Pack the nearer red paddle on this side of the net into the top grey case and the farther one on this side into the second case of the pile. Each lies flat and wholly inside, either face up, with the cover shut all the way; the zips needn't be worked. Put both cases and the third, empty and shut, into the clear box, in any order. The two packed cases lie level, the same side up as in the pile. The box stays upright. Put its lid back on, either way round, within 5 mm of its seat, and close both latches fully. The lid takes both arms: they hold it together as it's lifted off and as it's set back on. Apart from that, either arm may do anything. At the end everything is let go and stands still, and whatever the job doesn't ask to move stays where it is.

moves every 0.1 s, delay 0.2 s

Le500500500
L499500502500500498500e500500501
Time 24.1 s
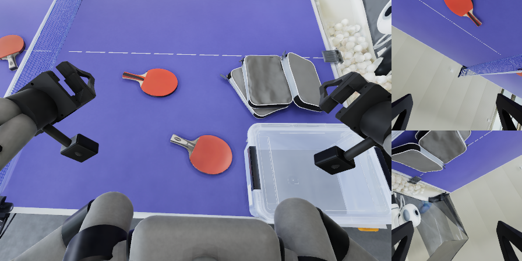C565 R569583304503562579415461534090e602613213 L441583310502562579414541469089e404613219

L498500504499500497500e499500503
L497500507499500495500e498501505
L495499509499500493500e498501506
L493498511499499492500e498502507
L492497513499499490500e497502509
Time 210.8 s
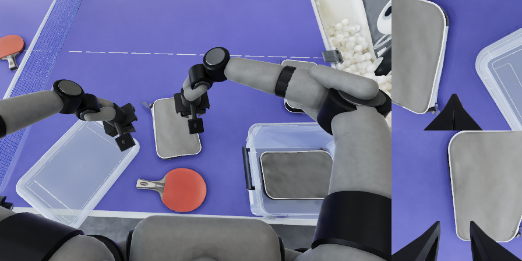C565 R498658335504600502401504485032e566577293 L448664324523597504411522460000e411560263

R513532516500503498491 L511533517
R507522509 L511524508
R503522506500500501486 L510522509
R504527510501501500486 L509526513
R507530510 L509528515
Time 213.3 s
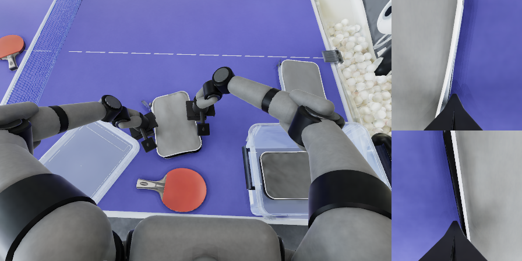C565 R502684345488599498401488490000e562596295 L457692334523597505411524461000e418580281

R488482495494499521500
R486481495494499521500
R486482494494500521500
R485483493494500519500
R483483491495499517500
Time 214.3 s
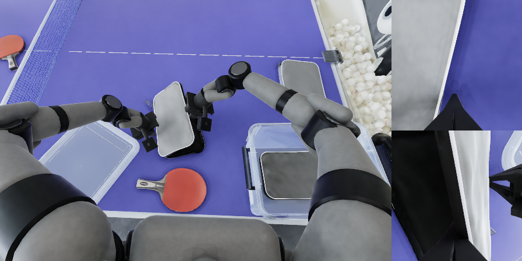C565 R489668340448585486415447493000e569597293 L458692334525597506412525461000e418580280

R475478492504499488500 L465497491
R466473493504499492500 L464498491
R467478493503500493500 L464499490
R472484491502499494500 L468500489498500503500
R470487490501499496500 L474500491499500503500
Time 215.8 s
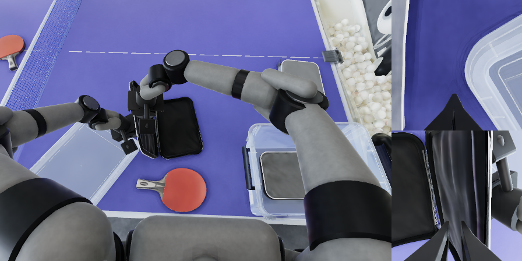C565 R459652331475597494404475488012e549584299 L442688331525597506411525461000e414576275

R533496498502498493508
R535497500502499493514
R535497498502499493513
R534497498502499493508
R521498499501499496500
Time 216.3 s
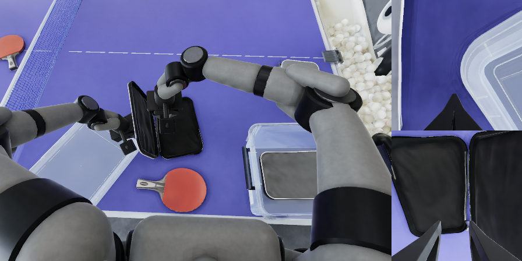C565 R476651331487599498402487485033e559579296 L441689330524597506411525461000e414576275

R516498499501499497514
R516499497501499497514
R517498497501499496508
R515499499501500497500
R512499498500499498500
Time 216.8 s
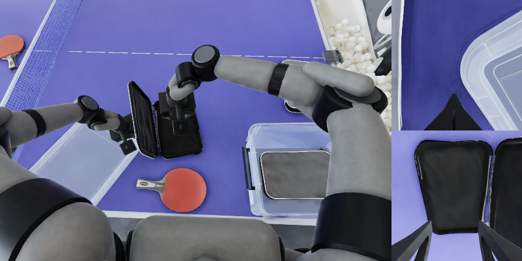C565 R487650330495600500401495484050e564574294 L441688330524597506411525461000e414576275

R509499497500499498500
R508499498
R508499498500500498500
R508499498
R507499497500499498500
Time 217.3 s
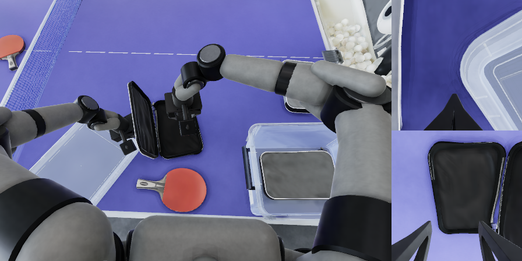C565 R491650330498600501401498483050e566573293 L441688330524597506411524461000e414576275

R504499497
R502500497
R501500497
R501500498
R501500498
R501500498
R501500498
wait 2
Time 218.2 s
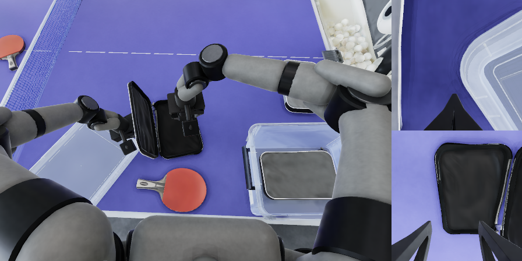C565 R493650330500600501402500482050e567572292 L441688330524597506411524461000e414576275

hold
R503514504500500500492
R507527509500500500492
R509537512499499501495
R504527508
R502525508500499501492
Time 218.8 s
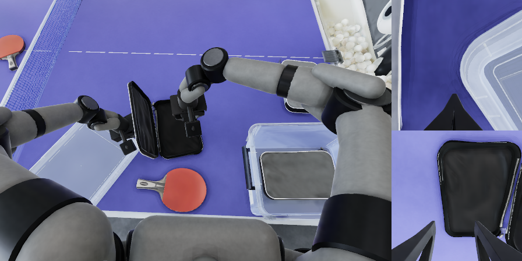C565 R496657332501600501402501481042e567576293 L441688330524597506411524461000e414576275

R503529510501499501492
R506536512500500501495
R504525507
R502524507499499501492
R502528511500498501492
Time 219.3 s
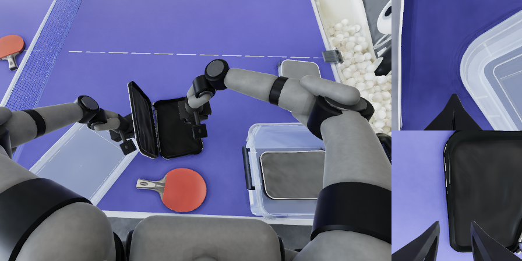C565 R500670336501600501402501481033e565584294 L441688330524597506411524461000e414576275

R504536512500500501495
R504537507
R502536507
R498530504
R496526500
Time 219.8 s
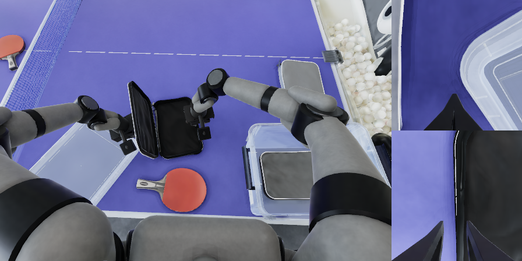C565 R503685341501600501402502480024e561593296 L441688330524597506411524461000e414576275

R495514499499499502476 L514500504500501500500
R496505500500499502476 L529501508
R498500501500500501490 L526500508
R499500502 L531499510500502498500
R499500502 L532499512
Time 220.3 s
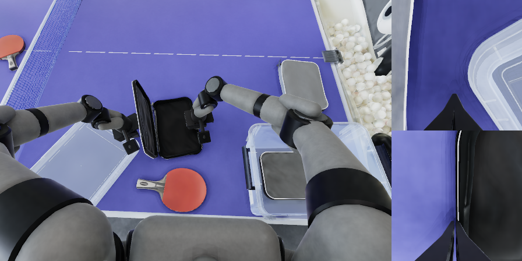C565 R503694341500600500402500479002e558599296 L445689331523597505410523462000e415576276

L524498511
L502492504
L478487497
L473486497
L473486497
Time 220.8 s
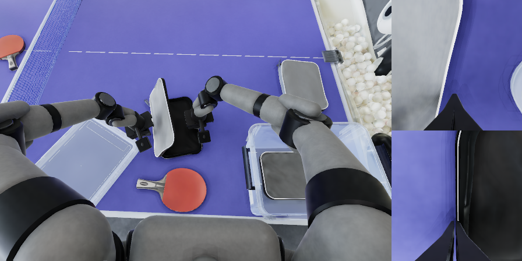C565 R503693342500600500402500479002e558599296 L453688332525597504410524464000e417577278

L474488494
L475488496
L482493499
L487494499
L489494497
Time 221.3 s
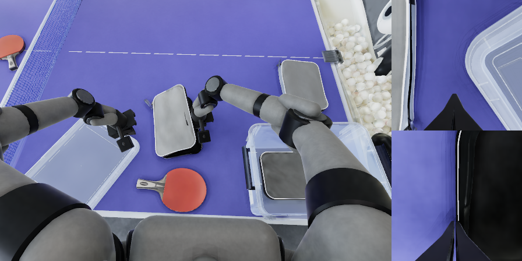C565 R503693342500600500402500479001e558599296 L440682330524597504410524463000e413572273

L488493498
L487495499
L491496499
L493497500
L493496500
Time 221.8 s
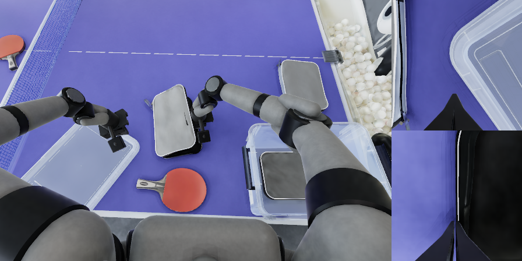C565 R503693342500600500402500479001e558599296 L435679329524597504410524463000e412570271

L493496500
L493496500
L495497501
L497498501
L499499502
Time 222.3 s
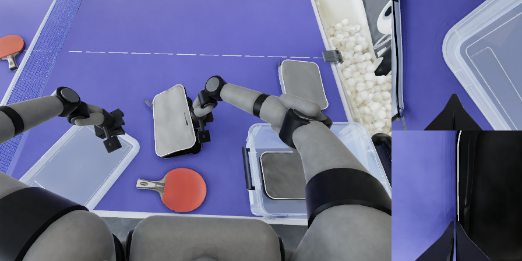C565 R503693342500600500402500479001e558599296 L432678328524597504410524463000e412570270

L500499502
L500499502
L500499502
hold
hold
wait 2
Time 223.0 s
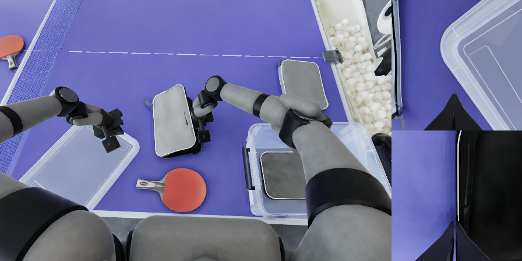C565 R503693342500600500402500479001e558598296 L432678328525597505410525463000e412570270

R500485499500502500500
R500470499500504500500
R503454501501510499500
R507447502502515498500
R510443500501518498500
R510442500501520498500
R511442499501521498500
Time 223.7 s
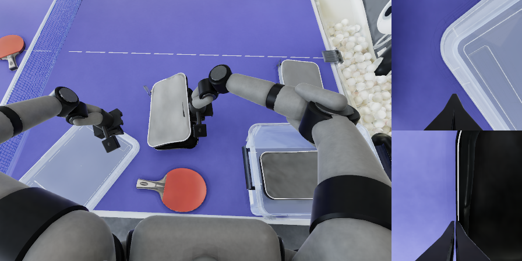C565 R501675341498600500400498494001e565588294 L432678328525597505410525463000e412570270

R512444496500520498500
R517452492500520498500
R521458489500519498500
R527467484500519498500e527475476
R531473481500519498500e528477472
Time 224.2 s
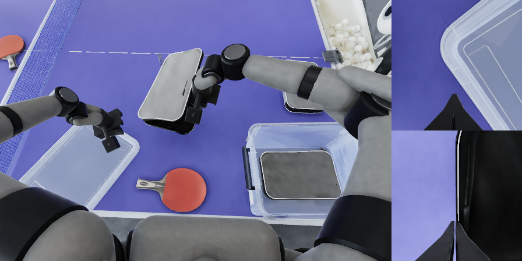C565 R505648338498600501404498528001e576571287 L432678328525597505410525463000e412570270

R534483478499517499500
R535488478499515499500
R529494482499512499500
R527497482500512499500
R528498479500512500500
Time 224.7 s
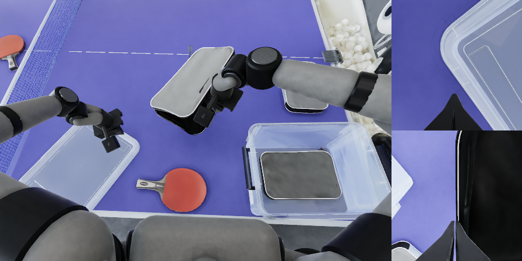C565 R520638327500600500416500555001e588560272 L432678328525597505410525463000e412570270

R531499476499512500500
R533499479500513500500
R532499478500512500500
R531500477500512500500
R531499478500513500500
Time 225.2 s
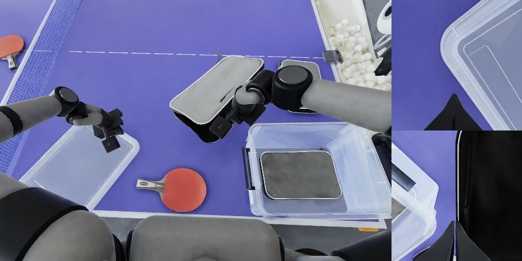C565 R532638318500600501427500568001e594555259 L432678328525597505410525463000e412570270

R531499477500513500500
R530499477500512500500
R530499477500512500500
R531499478500512500500
R532499479501513500500
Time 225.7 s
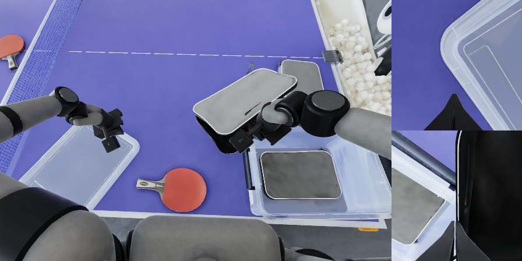C565 R547638304500600500442500582001e598551238 L432678328525597505410525463000e412570270

R531499478501512500500
R530499477501512500500
R529499478500512500500
R529499477500511500500
R530499476500511500500
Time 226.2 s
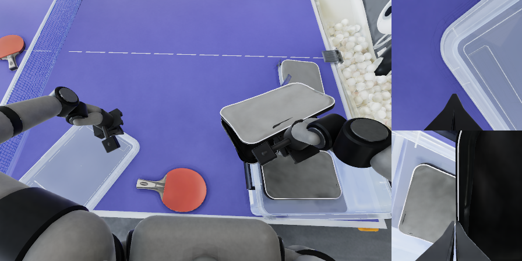C565 R561638295500600500459500591001e598551220 L432678328525597505410525463000e412570270

R530499474499512500500
R530499475499512500500
R528500475499511500500e487522457
R527500477499511500500e487524460
R520496490501507499500
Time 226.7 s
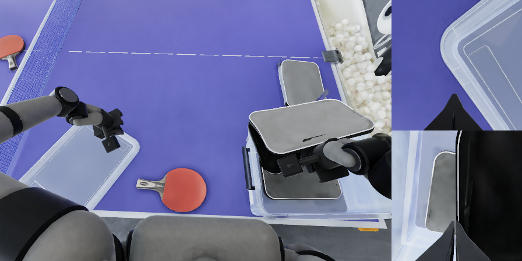C565 R574638283500600500477500597001e592554200 L432678328525597505410525463000e412570270

R515495493502506499500
R514500487499505500500
R514501486499506500500
R512501488499505500500
R509501490499504500500
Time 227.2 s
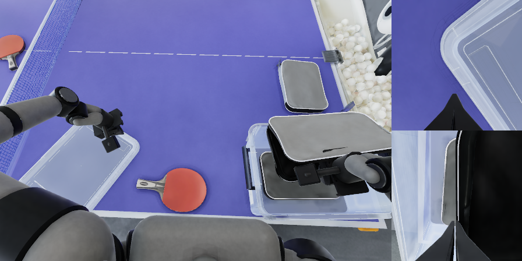C565 R583638277500600501488499599001e587561188 L432678328525597505410525463000e412570270

R507501492499503500500
R506501493
R506501493499503500500
R507501492498503500500
R507501492498503500500
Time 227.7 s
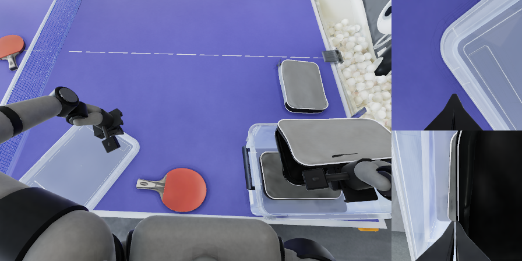C565 R587638274500600502493498600001e585563184 L432678328525597505410525463000e412570270

R505501494
R502500497
R501500498
R501500498
R501500498
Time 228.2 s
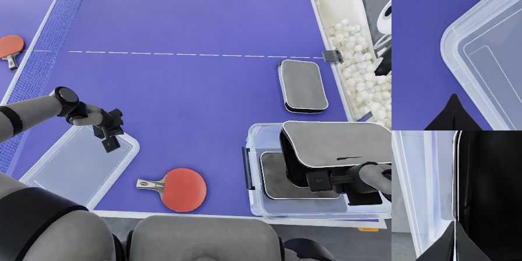C565 R589638272500600501496499600001e584564183 L432678328525597505410525463000e412570270

R500500498
hold
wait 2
R500515499
R500530499
R500539500
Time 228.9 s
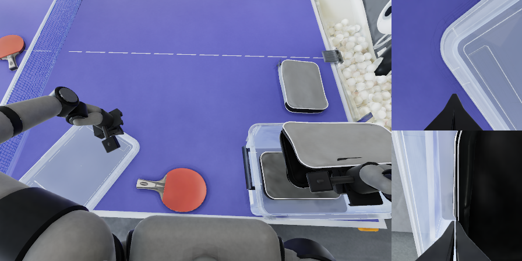C565 R589639271501600500496500600001e584564183 L432678328525597505410525463000e412570270

R501523501
R500523501
R500530502e512481530
R500540499e516477543
R500526498
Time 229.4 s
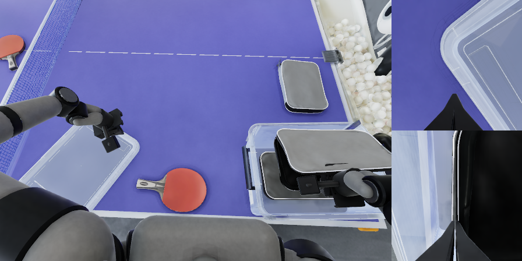C565 R589653272500600501496499600001e588561190 L432678328525597505410525463000e412570270

R499527497
R499532500
R498538498
R497537498
R498537499
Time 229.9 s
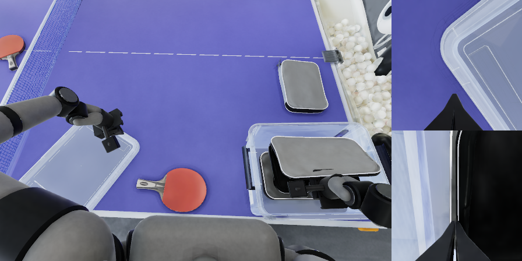C565 R589668272501600501496499600001e595555208 L432678328525597505410525463000e412570270

R498532497
R497525497
R498513498500500500514e506508510
R500505501501500500514e504505500
R499503491499501501512
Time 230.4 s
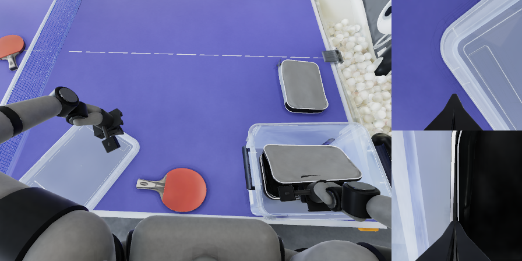C565 R589682272500600500495500600002e601557226 L432678328525597505410525463000e412570270

R499505486497502501500
R499501496
R498501498
R498501498
R498483498
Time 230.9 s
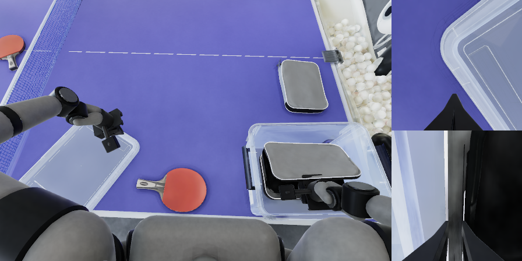C565 R590683272500600501496499600014e601557224 L432678328525597505410525463000e412570270

R498466499
R502450503
R504446503
R505441504
R505441504
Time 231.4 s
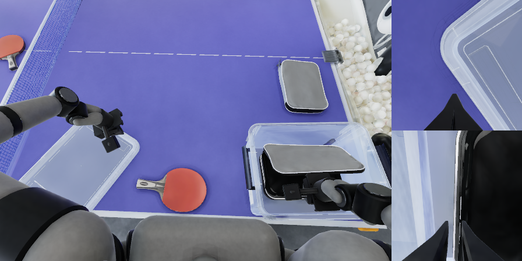C565 R588667271499600499496501600014e596554210 L432678328525597505410525463000e412570270

R506450511503498498500
R506460518503496497500
R506477527503493497500
R505488534503491497500
R505496531502492497500
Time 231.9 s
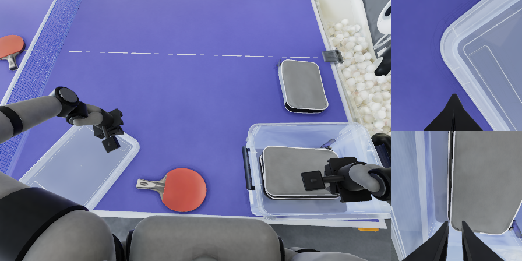C565 R591645276503600502492498600014e588553195 L432678328525597505410525463000e412570270

R506499533503492497500
R507502535503491497500
R508502539504490496500
R506502538504489496496
R507502538504489496500
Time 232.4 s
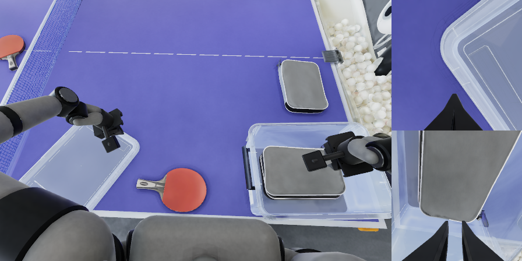C565 R595643292509599507477496597014e595552208 L432678328525597505410525463000e412570270

R508502538503490496500
R507502539503490496500
R506502539504489496500
R506502538504490496500
R507503538503490496500
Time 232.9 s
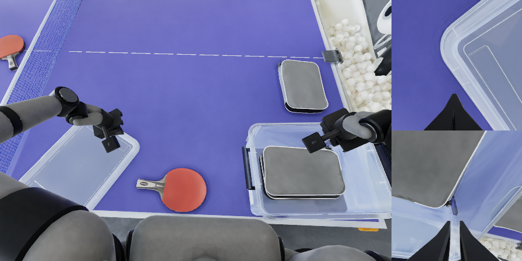C565 R599644310515598514460494591010e600552224 L432678328525597505410525463000e412570270

R507502539503490496500
R506502538504490497500
R506503538504490497500
R507503538503489496500
R506503538503489496500
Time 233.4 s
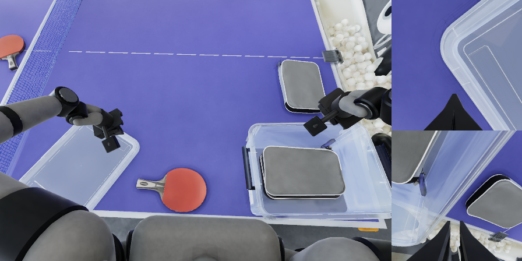C565 R604644328520596522445493583010e601555238 L432678328525597505410525463000e412570270

R504503538504490497500
R505503537504490497500
R505503534503491497500
R502502523502494498500
R500502519501495499491
